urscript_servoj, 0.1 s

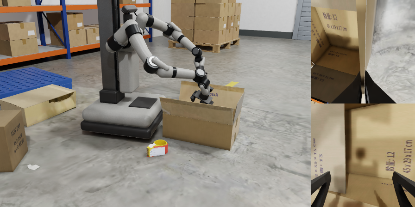R joints -38 19 -44 -72 -9 40 -80, 516 -49 232, -29 44 -85, 91 -15 -39, 89. L joints -60 52 -75 -84 -78 -37 -6, 509 199 297, 30 -32 -90, 16 95 -29, 3. Torso joints 66. Base. Camera 713 -1783 877, -25 90 -34, 96 27 0
servoj([-0.6592, 0.3286, -0.7637, -1.2584, -0.1484, 0.7021, -1.3881]) # right
rq_move(2) # right
servoj([-1.0553, 0.9032, -1.3175, -1.4652, -1.3602, -0.6376, -0.1013]) # left
rq_move(246) # left
set_torso([0.066])
set_base([0.000, 0.000, 0.0000])

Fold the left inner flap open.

servoj([-0.6260, 0.3113, -0.7884, -1.2178, -0.1053, 0.7301, -1.4994]) # right
rq_move(255) # left
set_base([0.000, 0.000, -0.0002])
